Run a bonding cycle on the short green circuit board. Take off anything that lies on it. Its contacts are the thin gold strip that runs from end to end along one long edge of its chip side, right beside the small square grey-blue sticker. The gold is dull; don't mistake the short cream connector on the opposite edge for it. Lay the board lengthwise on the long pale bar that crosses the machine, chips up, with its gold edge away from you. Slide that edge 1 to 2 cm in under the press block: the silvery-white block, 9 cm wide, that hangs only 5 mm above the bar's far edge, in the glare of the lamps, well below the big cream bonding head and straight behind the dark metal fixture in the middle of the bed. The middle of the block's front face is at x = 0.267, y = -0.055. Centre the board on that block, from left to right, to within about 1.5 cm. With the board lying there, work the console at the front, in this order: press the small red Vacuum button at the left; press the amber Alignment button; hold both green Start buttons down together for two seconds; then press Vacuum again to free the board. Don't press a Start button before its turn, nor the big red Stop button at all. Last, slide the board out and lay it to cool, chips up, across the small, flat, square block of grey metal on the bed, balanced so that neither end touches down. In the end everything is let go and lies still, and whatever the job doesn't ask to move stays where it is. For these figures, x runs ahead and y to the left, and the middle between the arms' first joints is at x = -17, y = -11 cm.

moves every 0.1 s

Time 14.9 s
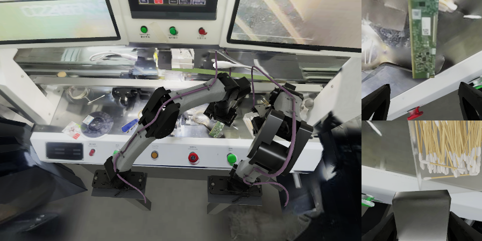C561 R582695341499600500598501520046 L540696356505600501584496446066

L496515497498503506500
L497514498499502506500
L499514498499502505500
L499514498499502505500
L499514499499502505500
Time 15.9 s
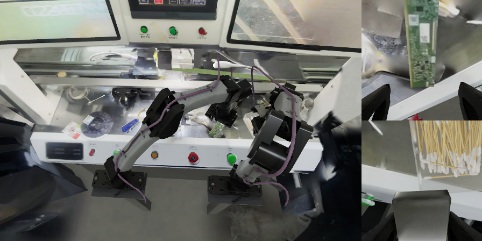C561 R582694341499600500598501521046 L542700357503600500584497445066

L495507496499502505500
L495507496499502505500
L495507496499502505500
L494507496499502505500
L494508496499502505500
L494507496499502505500
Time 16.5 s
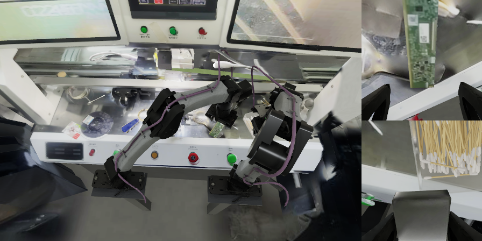C561 R582694341499600500598501521046 L542700357503600500584497445066

L494505497499502504500
L494505497499502504500
L495505497500502504500
L495505497500501504500
L495505497500501504500
L495505497499501504500
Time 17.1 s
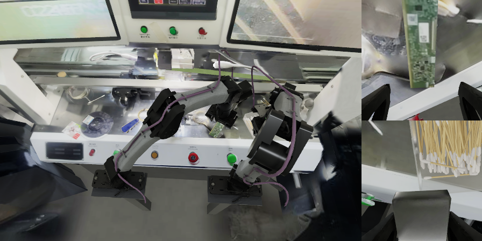C561 R582694341499600500598501521046 L542700356503600500583498445066

L494505498499501504500
L494505498499501504500
L494504497499501503500
L495504498499501503500
L494504497499501504500
L494504498499501504500
L494504498499501503500
L495504498499501503500
L495507498499501503500
L496510499499500503500
L496513499499500503500
L497516499499500503500
L497516499499500504500
L496518499499499504500
L496518499499499504500
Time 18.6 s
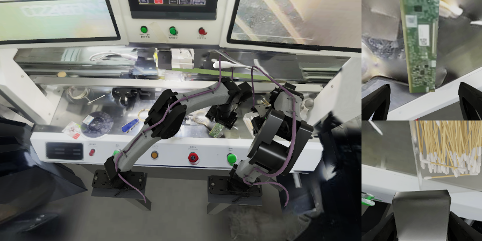C561 R582695341499600500598501521046 L542703357502600500583498444066

L497516500
L497517500500499503500
L496515499499499503500
L495516499499499503500
L495517499499498503500
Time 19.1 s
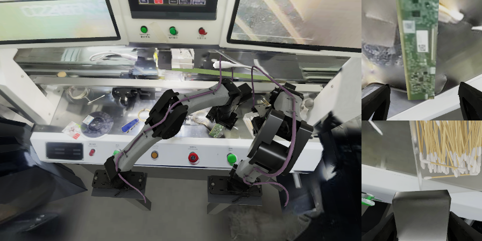C561 R582695341499600500598501521046 L543706357502600500583498444066

L495519499499498503500
L495519499499498503500
L495519499499498504500
L495517499499499504500
L494517498499499503500
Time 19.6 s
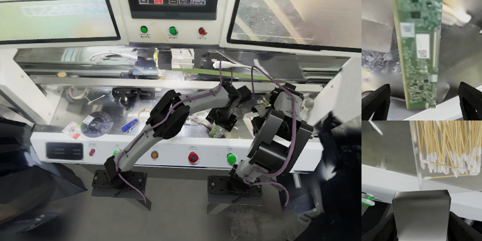C561 R582695341499600500598501521046 L543709357502600500583498445066

L495516499500499503500
L495514499500499503500
L496513499
L495515499500499503500
L494515498499499503500
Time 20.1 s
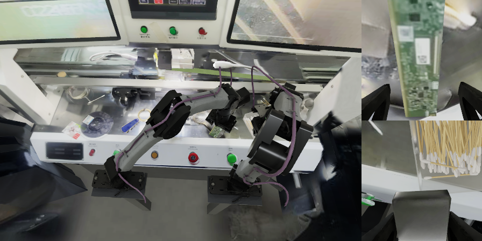C561 R582695341499600500598501521046 L543712357502600500583498445066

L494516498499499503500
L494517498499499503500
L493517498499499504500
L500500500500500500500
L500500500
L500499500
hold
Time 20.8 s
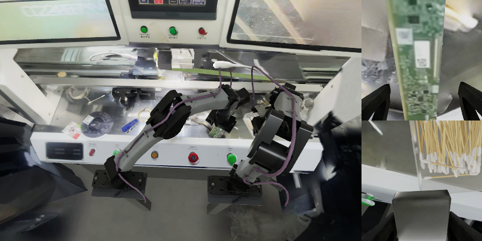C561 R582695341499600500598501521046 L544712357503600500583498445066

hold
hold
hold
L498501499
L498502499
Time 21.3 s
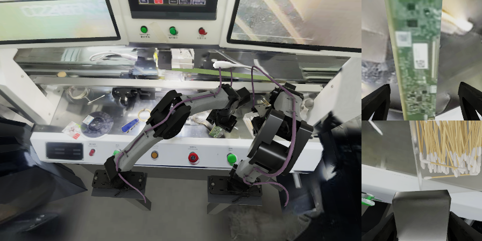C561 R582695341499600500598501521046 L544712358504600501583497445066

L498502499
L498502499
L497503498499499503500
L495505498498499505500
L495505498498499505460
L493506497498499505460
L492505496499499504479
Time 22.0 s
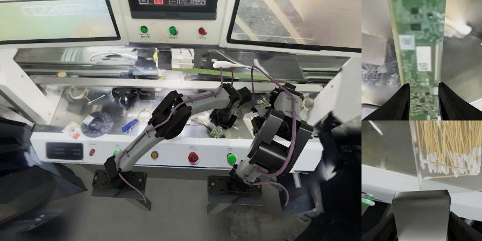C561 R582695341499600500598501521046 L545712358502600500583498445027

L494504496499499503500
L494504497499499503500
L494504497499499503500
L494504497499499503500
L494504497499499503500
L494504497499499503500
L495504497499499503500
L495504498
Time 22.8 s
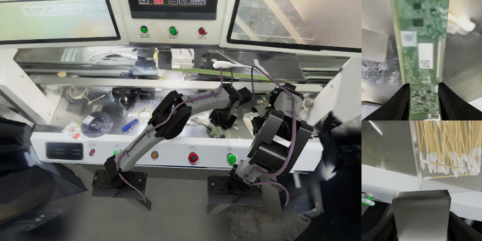C561 R582695341499600500598501521046 L544712358501600500584499445027

L496504498
L497504498
L497504499
L497504499
L497504499
L497504499
L497504499
L498504499
L498503499
L498503499
L498503499
L498503499
L498503499
L498503499
L498503499
L498503499
L498503499
L499503499
L499503499
L499503499
L499503499
L499503499
L498503499500500501525
L499503499499500501525
